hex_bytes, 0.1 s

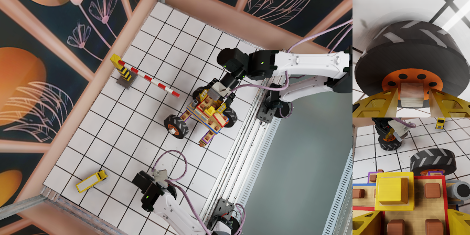R 129 710 182, -57 51 -64, -74 0 67, 63. L -51 869 -180, 4 97 -25, 99 0 17, 26. Camera 924, 0 98 18, 100 0 0

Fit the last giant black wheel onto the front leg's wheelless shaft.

80080080080680C80974F800800800800800800EB9
